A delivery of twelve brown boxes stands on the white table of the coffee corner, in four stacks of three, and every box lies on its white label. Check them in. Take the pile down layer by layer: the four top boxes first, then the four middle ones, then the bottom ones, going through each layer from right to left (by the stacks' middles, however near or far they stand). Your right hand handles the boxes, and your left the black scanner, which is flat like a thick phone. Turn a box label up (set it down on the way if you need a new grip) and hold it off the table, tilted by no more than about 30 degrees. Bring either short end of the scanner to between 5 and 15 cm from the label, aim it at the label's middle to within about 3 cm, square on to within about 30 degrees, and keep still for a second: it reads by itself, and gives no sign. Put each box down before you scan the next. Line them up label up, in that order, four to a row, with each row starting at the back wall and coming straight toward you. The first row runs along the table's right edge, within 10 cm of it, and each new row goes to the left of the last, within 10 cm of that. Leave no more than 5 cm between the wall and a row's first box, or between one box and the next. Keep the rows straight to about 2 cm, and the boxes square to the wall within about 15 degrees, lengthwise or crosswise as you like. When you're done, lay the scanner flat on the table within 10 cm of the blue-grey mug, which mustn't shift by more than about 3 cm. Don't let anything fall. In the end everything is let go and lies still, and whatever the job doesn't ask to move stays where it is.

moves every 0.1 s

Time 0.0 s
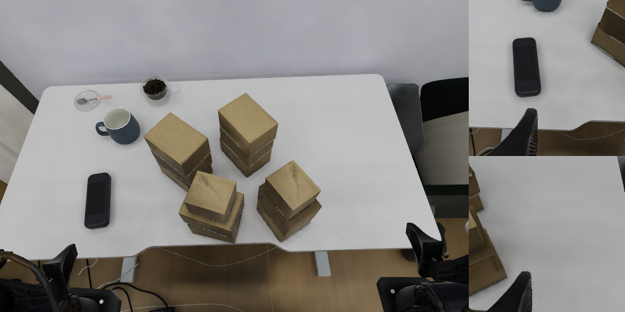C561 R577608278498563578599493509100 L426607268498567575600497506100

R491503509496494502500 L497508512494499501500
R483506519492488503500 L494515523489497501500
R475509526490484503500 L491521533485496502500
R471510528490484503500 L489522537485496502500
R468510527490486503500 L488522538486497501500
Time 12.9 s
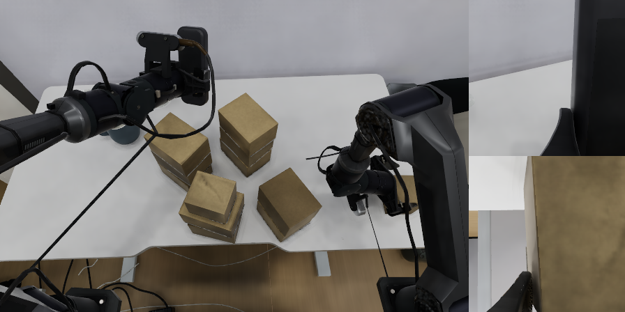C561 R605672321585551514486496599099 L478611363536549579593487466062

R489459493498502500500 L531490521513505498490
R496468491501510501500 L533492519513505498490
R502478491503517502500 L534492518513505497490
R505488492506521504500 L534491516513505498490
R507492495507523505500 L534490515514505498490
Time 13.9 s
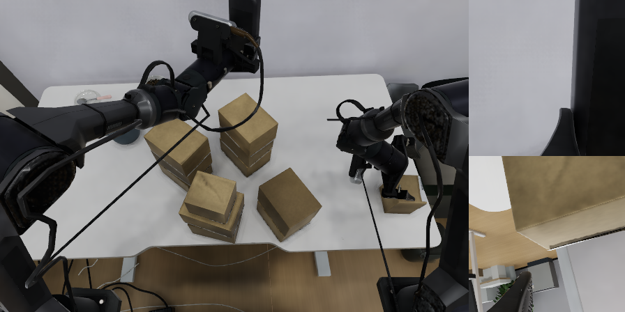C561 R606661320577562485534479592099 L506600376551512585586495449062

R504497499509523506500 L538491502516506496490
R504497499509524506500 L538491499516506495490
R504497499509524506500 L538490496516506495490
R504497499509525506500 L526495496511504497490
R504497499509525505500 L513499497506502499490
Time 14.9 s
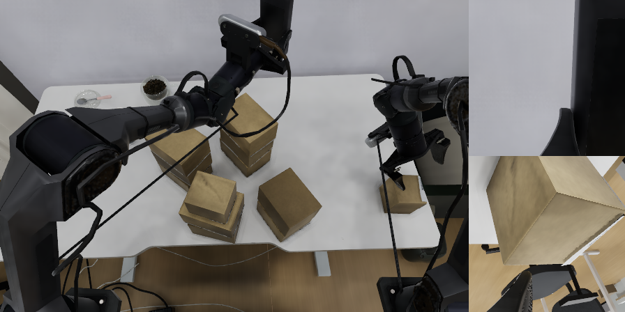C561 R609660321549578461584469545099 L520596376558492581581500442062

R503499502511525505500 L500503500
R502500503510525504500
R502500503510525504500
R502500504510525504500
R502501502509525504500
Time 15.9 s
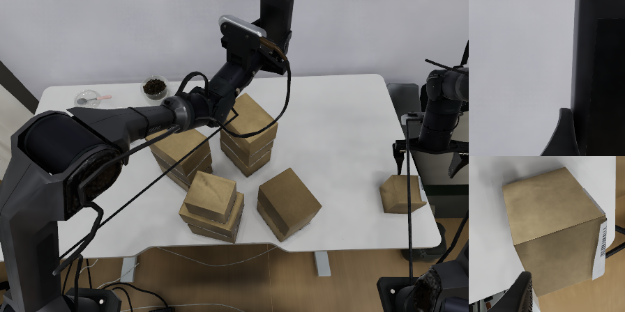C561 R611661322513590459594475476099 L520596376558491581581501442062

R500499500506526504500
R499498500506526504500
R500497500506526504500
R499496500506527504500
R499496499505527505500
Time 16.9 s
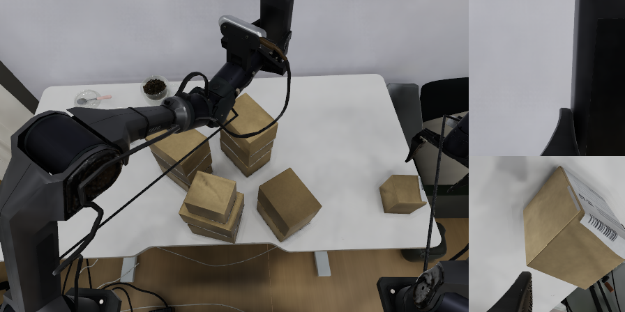C561 R612660320479594472557489419099 L520596376558491581581501442062

R499498497504526506500
R499498498504526507500
R500498499505526506500
R500498499505526506500
R500498499505527506500
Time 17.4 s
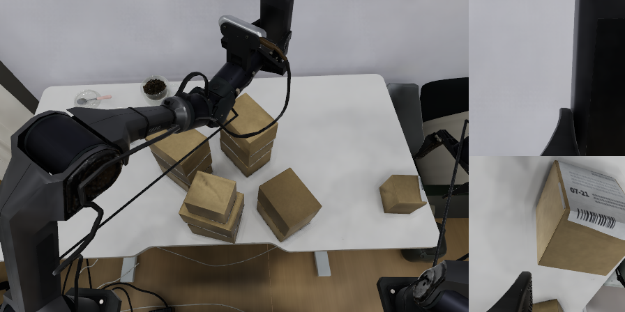C561 R612659319463592485526495404099 L520596376558491581581501442062

R500498501504519504500
R500499502503511502500
R500499503502505501500
R500500502502503500500
hold
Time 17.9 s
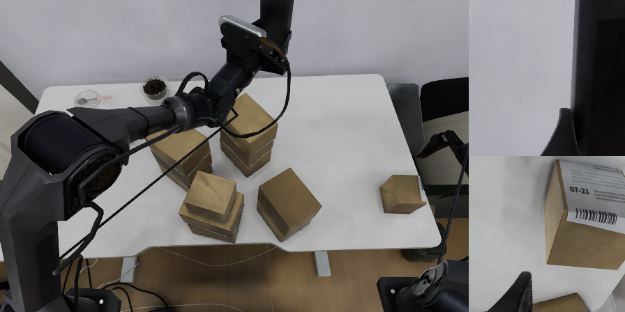C561 R612658319460591492515498401099 L520596376558491581581501442062

hold
hold
hold
hold
hold
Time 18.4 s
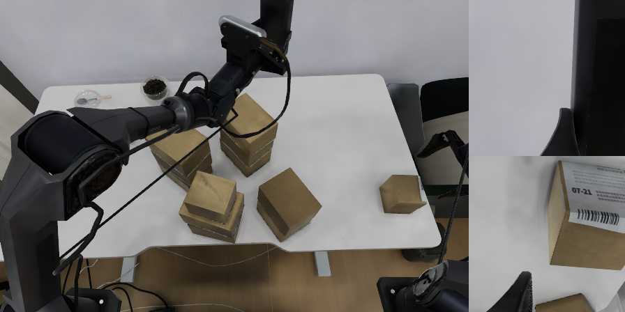C561 R612658319460591493513499401099 L520596376558491581581501442062

hold
R499512497500506500500
R497525495501513501500
R495534494500515501500
R494539494499514501500
R492540497499508500500
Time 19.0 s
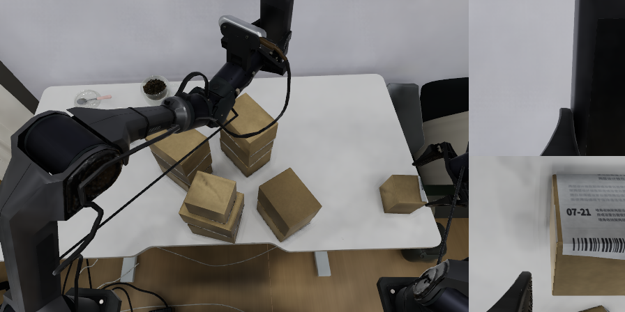C561 R610668318459591500498500400099 L520596376558491581581501442062

R491540499499504500500
R490539500
R488538501
R490527500
R493515500
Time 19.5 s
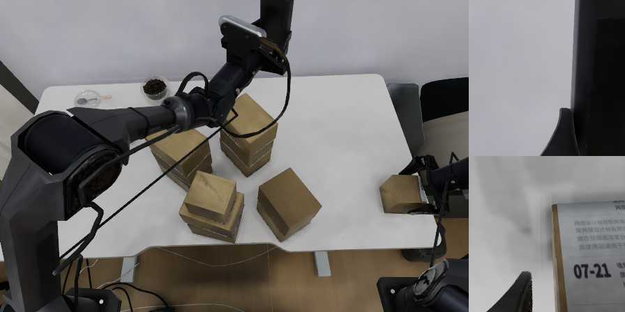C561 R608681318460592502494499400099 L520596376558491581581501442062

R495507499500498501460
R496504499500498501460
R496504498500498501461
R496504498499498501477
R496504498499498501477
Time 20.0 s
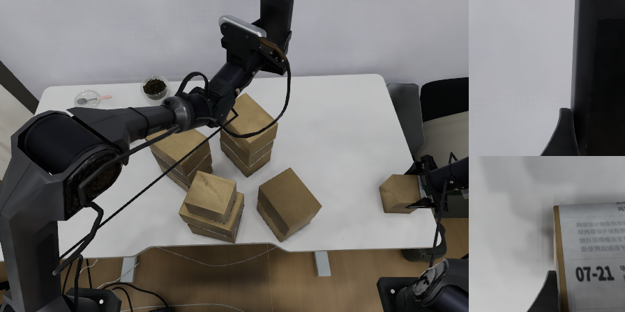C561 R608682318460592502494500400069 L520596376558491581581501442062

R496503498499498501477
R495491500500497499490
R494478502501495498490
R488475508504489493490
R486475515508485488490
R484478519510483486490
R484481520511482485490
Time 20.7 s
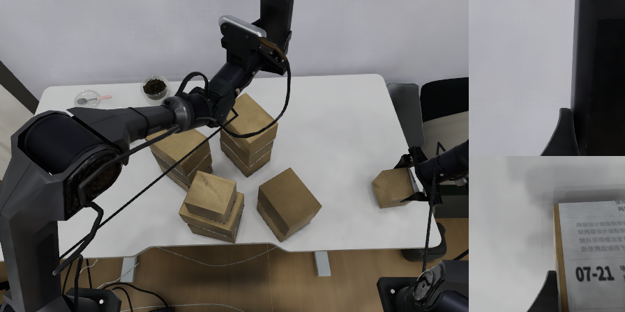C561 R600676321469595502511506401069 L520596376558491581581501442062

R485482521512482484490
R486483522513482483490
R486484522514483483490
R486484522515483483490
R485485522515483484490
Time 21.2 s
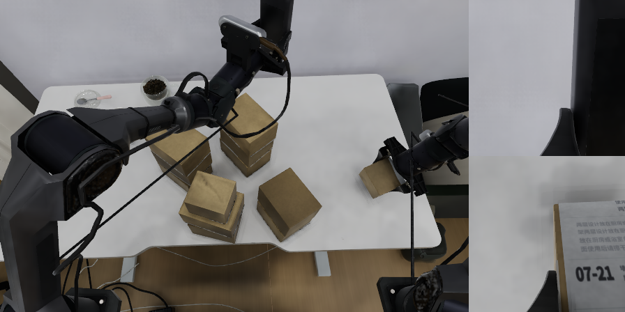C561 R592672327486598511538516409069 L520596376558491581581501442062

R485484523516483484490
R484485524516483484490
R483485524517483484490
R483485524518483484490
R483485524518483485490
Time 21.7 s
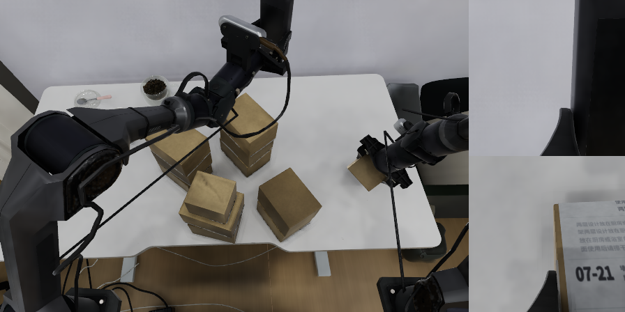C561 R584671332500596528562521425069 L520596376558491581581501442062

R483485525518483486490
R482484525519483486490
R481484525519483486490 L512503498497504499490
R480484525519484487490 L524506496494509497490
R480484524519484487490 L534509494491512496490
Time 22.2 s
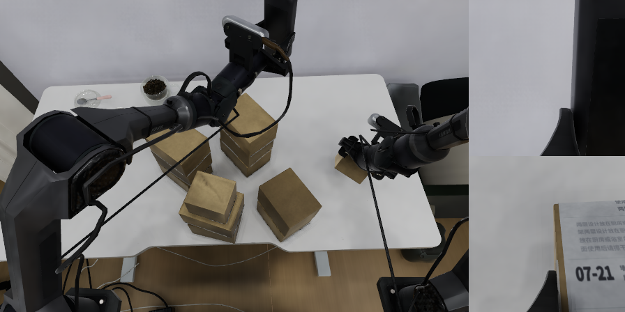C561 R575668339507587548583521448069 L523598376561493579579498438062

R480486522518484488490 L539510491489513496490
R480486522518484488490 L539511490488512497490
R479486522519484488490 L537512490488512497490
R477485522519483487490 L536513491487511498490
R476484521519482488490 L535514492487510498490
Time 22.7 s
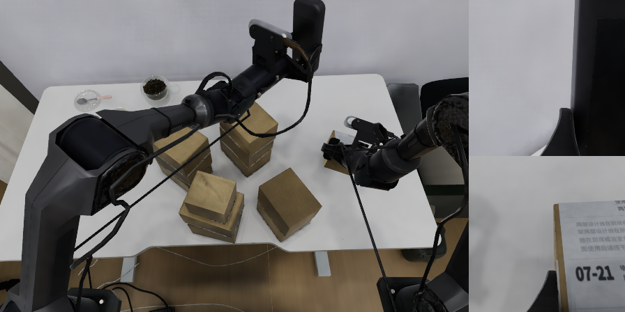C561 R567667344508575566595514472069 L538603373573501568567484428062

R483485517514487492490 L524510494490506499490
R484485516514489493490 L521509495491505499490
R484485515513490494490 L519508496491504500490
R484485515513490493490 L519507496491504500490
R487486512511492496490 L514505497494503500490
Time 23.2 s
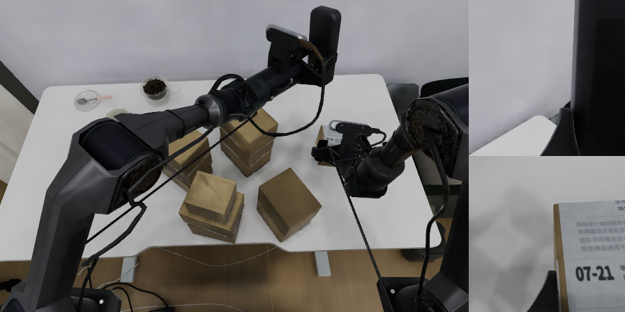C561 R562666348505565576599506488069 L546608371578508562562475426062

R489487511510493497490 L512504497494502500490
R489487511510493497490 L511504498495501500490
R489487511509493497490 L510503499495500500490
R489487510509494498490 L509503499495500500490
R489487510509494498490 L509502499495500500490
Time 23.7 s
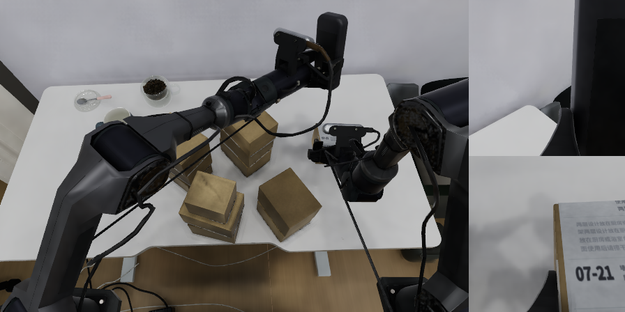C561 R560665349503559580600501496069 L550611370579512560561470426062

R489487510509495498490 L509502499495501500490
R489486510508495498490 L509502499496501500490
R491486510507496499490 L506501499497500500490
R493487509506497501490 L504499500
R495487509506498502490 L502497500
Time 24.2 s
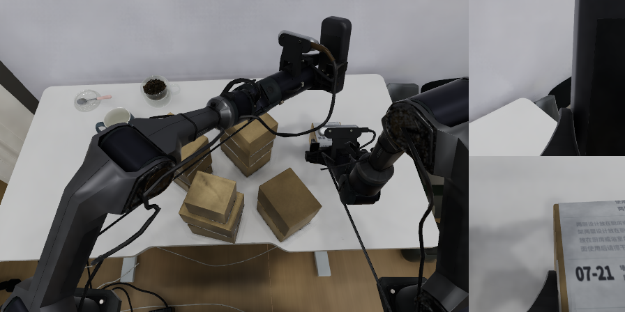C561 R558665350501557582600498500069 L552613370580514559560468427062

R495488509506498502490 L501496501
R495488508505499502490 L501496501
R495488508505499502490 L501496501
R496489507504499502490 L501496501
R497490506504500502490 L500497500
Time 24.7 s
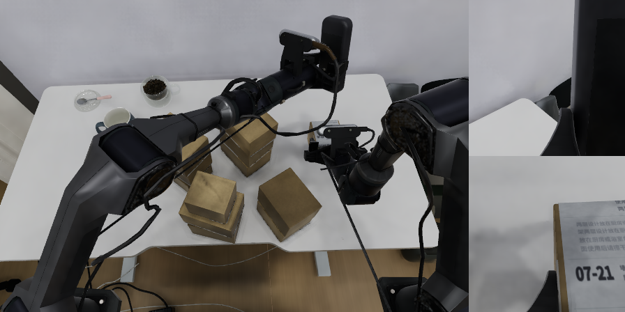C561 R557664350499555584600498502069 L553613370579514559560468427062

R497492505503500501490 L500498500
R498495504
R499497503
R500498502
hold
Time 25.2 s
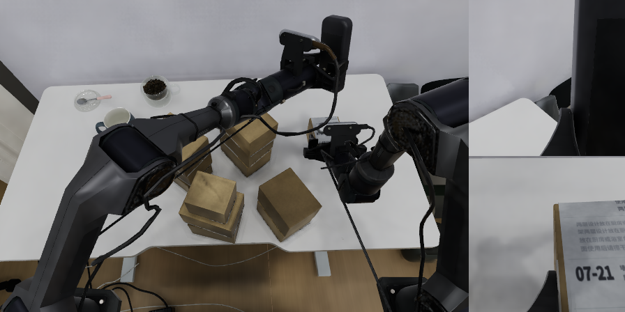C561 R556662352498553585600499503069 L553613370579515559560467427062

hold
hold
hold
hold
hold
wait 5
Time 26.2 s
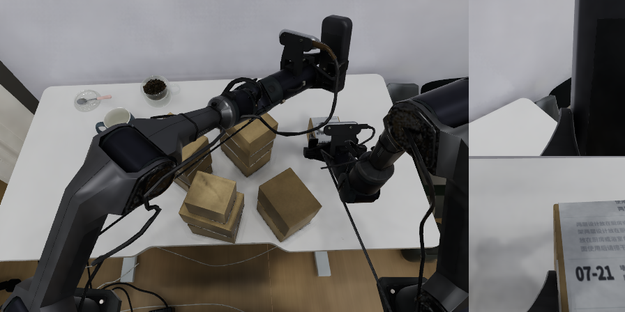C561 R556662352499553585600499502069 L553613370579515559560467427062

hold
hold
hold
hold
hold
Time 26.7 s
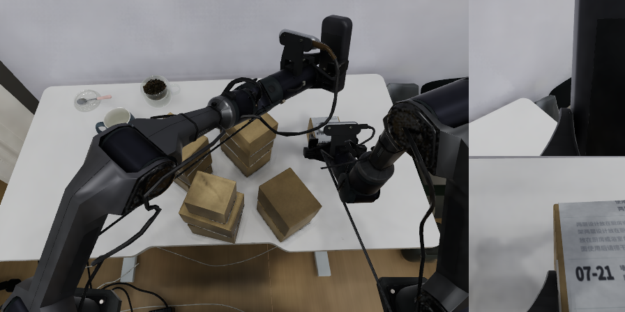C561 R556662352499553585600499502069 L553613370579515559560467427062

hold
hold
R509502511 L489495506503499500490
R517504522501500500490 L479491511506497500490
R523506530 L470488516508495499490
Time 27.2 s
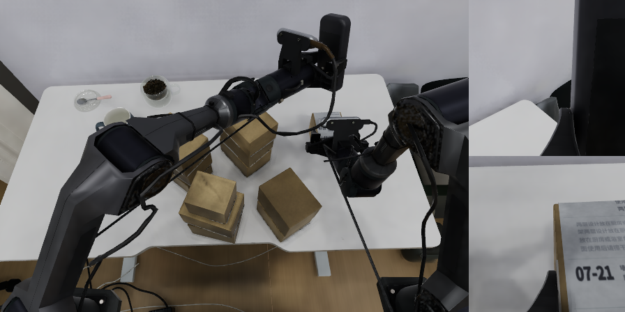C561 R559661357499551586600500501069 L550611370579513560561468427062

R525510531501499500490 L465487520510493499490
R524512530 L463487521510492500490
R524512529 L463488520511492501490
R524512529500498500490 L463489518511492501490
R525511529 L464489516511492501490
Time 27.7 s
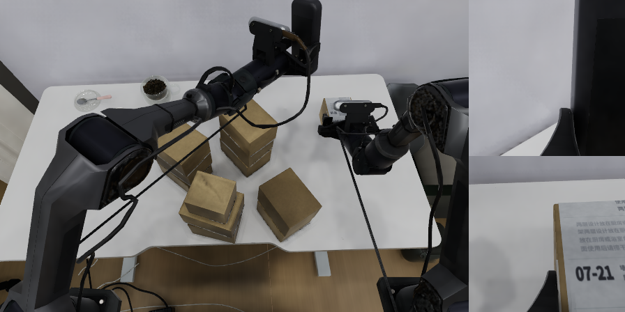C561 R569664371499549587600501501069 L536606378572506569569477431062

R525511529500498500490 L464489515510492501490
R525511529500498500490 L463489515510491502490
R526511529500498500490 L462490515510490502490
R526512529500498500490 L461490515510490502490
R526511528500498500490 L461491514509490503490
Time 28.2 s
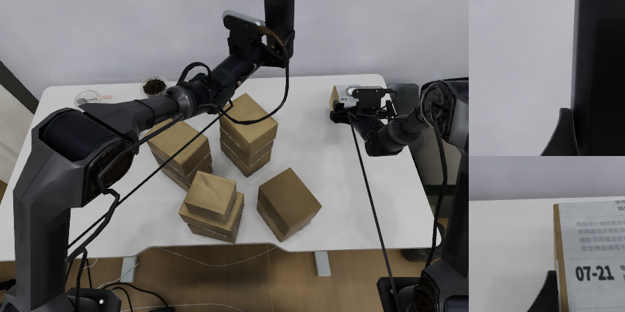C561 R579667384498548588600501502069 L522601383563499578577487437062

R526511528501498501490 L461492513509489503490
R526511528 L460492512509489504490
R527511528501498501490 L460493511509488504490
R528511528 L460494510508488504490
R528510528501498500490 L459494509508488505490
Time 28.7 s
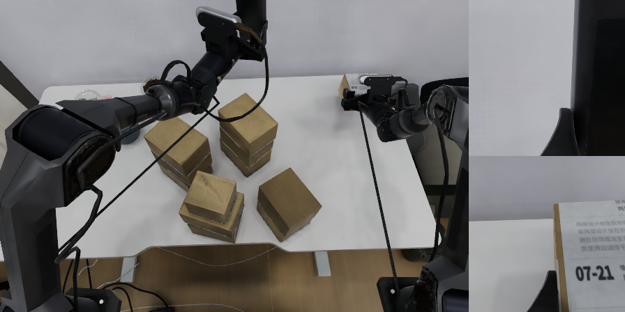C561 R590669398496545589600502503069 L507598386551494586586496449062

R528510528 L472496506506492504490
R528510528501498500490 L483498504504495503490
R527510528 L493500502502498501490
R528509528501499499490 L497502500
R529509527501500499490 L497502500
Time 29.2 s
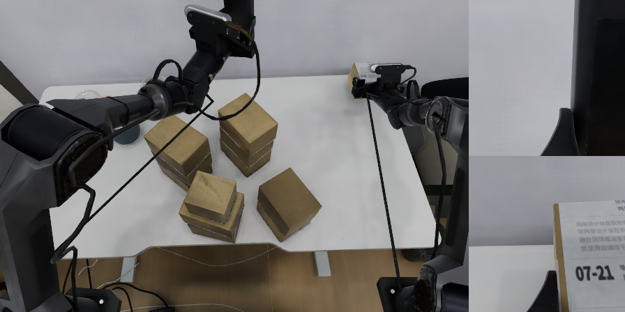C561 R600672411495542591600502505069 L502597388547492588588500453062

R529508526501501498490 L497502500
R521507516 L498502500
R519509513 L498501501
R518511512500501499490 L498501501
R518512512
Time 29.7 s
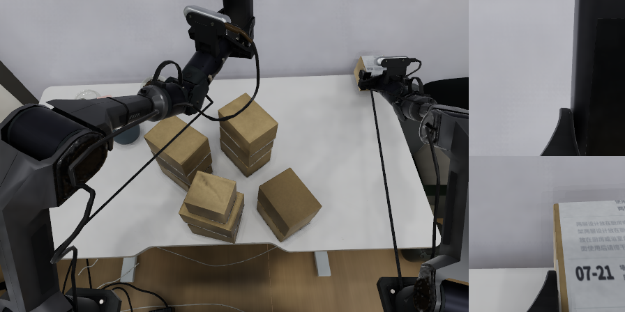C561 R607674420496540592600501504069 L501597387547491588588500453062

R514510506
R510512503
R506513502
R505514502
R505514501
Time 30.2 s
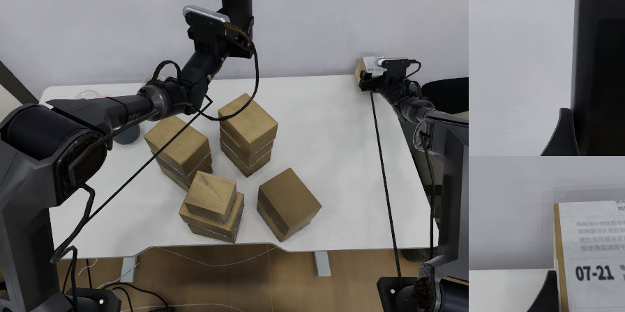C561 R609677422497540592600501503069 L501597388546491588589500454062

R504511500
R504510500
R504510500
R503510501
R503509500
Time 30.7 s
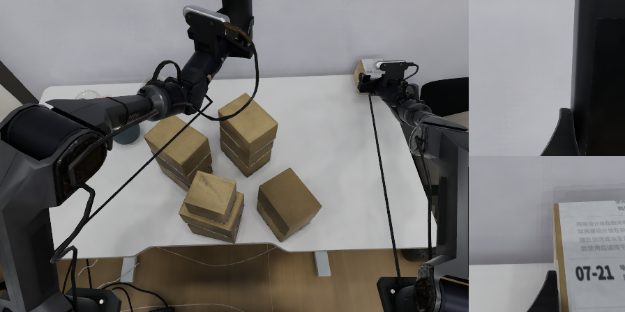C561 R610681423497540592600501503069 L501597388546491588589500454062

R503506499
R502504499
R502503499
R503503499
R502503499
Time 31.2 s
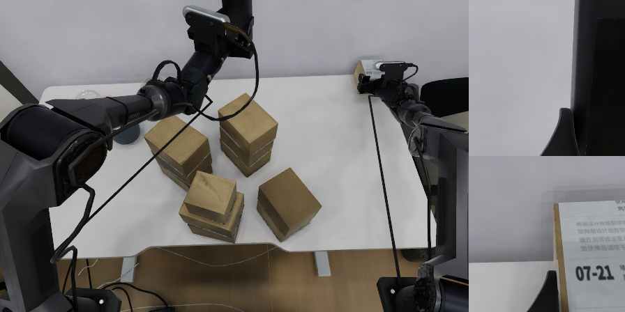C561 R610681423497540592600501503069 L501597388546491588589500454062

R502503499
R502503498
R503502498
R502502499
R502502499
R502502499
R502502499
R501502499
R501501499
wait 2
R500501499500501499532
R500501499500501499532
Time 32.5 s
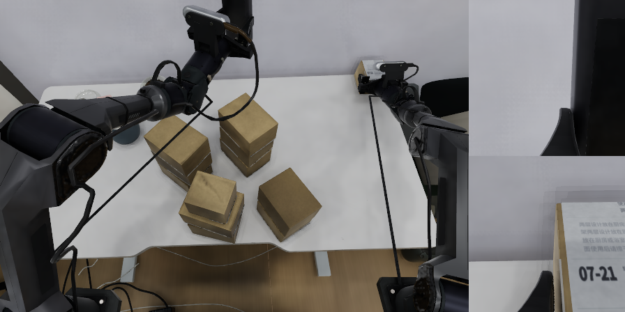C561 R610681423498540592600500503085 L501597388546491588589500454062

R500502499500501500524
R499501500500500500505
R498500500
hold
hold
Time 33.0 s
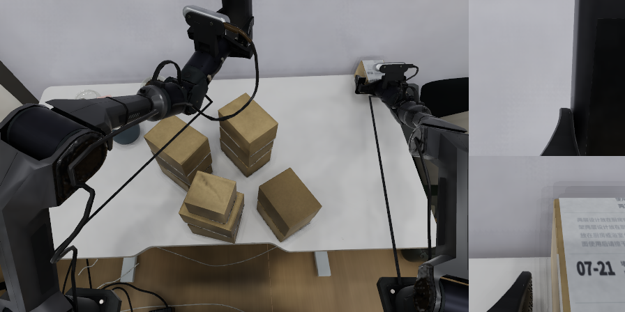C561 R611682423498540591600499502099 L501597388546491588589500454062

R498488493
R499476485
R496465481
R496458481502498500500
R487462480502496500500
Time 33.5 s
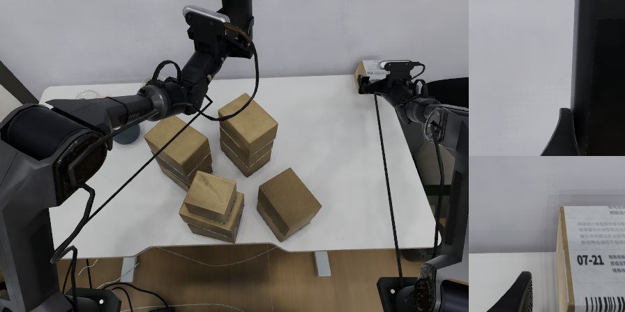C561 R609673415497543590600500503099 L501597388546491588589500454062

R479470478501494501500
R472477476500493501500
R468480476500492502500
R465481476500492502500
R464480476501491501500
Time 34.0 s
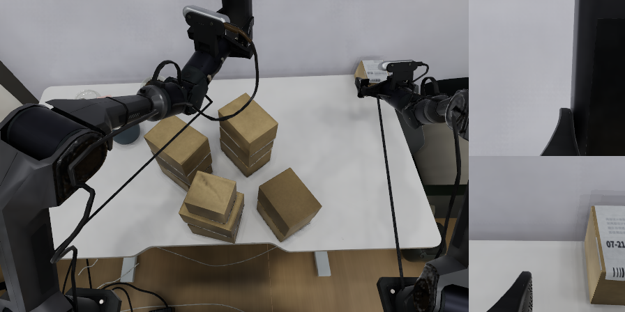C561 R600665404489545589599503510099 L501597388546491588589500454062

R462480476501490501500
R463481476501491501500
R464481475501491501500
R463481474501490500500
R464482474501490500500
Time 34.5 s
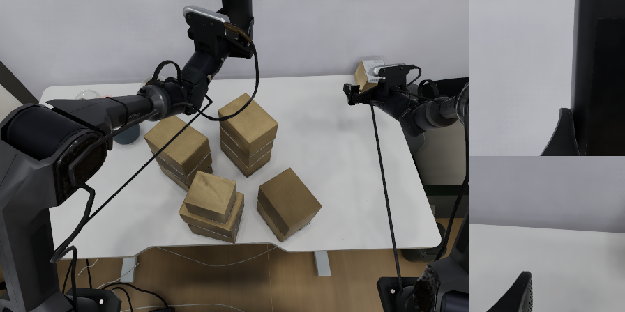C561 R587658393479545587598506520099 L501597388546491588589500454062

R463482474501490500500
R463482474501491500500
R462483474501491500500
R462483474502491501500
R463484474502491501500
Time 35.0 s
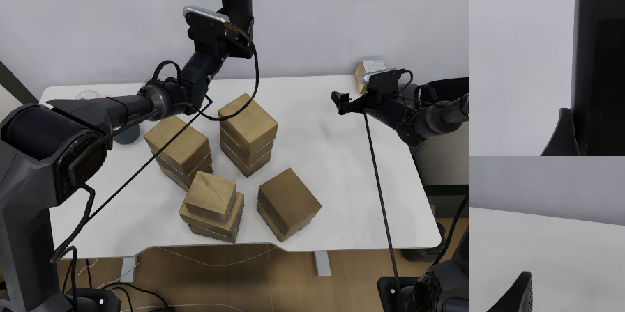C561 R574652381470546584595507530099 L501597388546491588589500454062

R463484473502491501500
R464484473502491500500
R464484474502492500500
R464484474502492501500
R464484474502492501500
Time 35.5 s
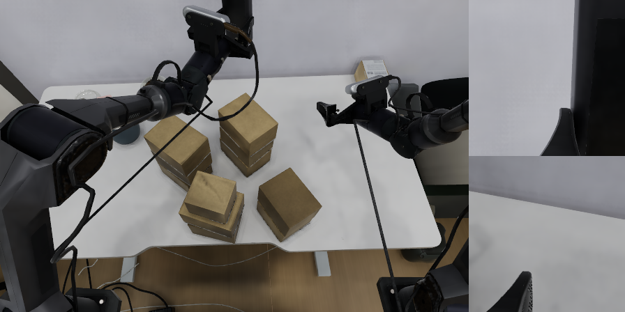C561 R561646369461545580591507540099 L501597388546491588589500454062

R465485473502493501500
R465485473503493501500
R465486473503493501500
R465486473503493501500
R465487473503493500500
